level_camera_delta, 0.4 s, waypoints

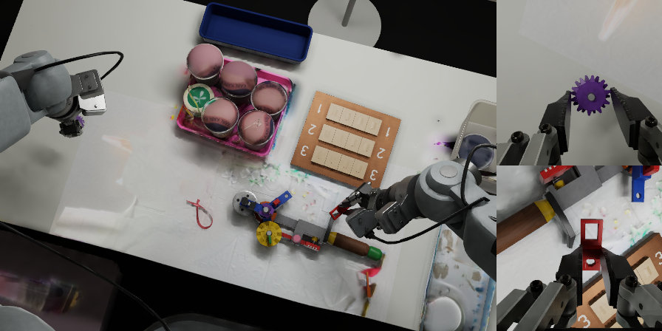R 195 1224 192, -39 92 9, -56 -32 76, 18. L -360 1216 371, -12 99 8, 25 11 -96, 35. Camera 1317, 0 97 22, 100 0 0

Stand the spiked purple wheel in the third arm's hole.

R515504495501501502482 L616494462505486489465
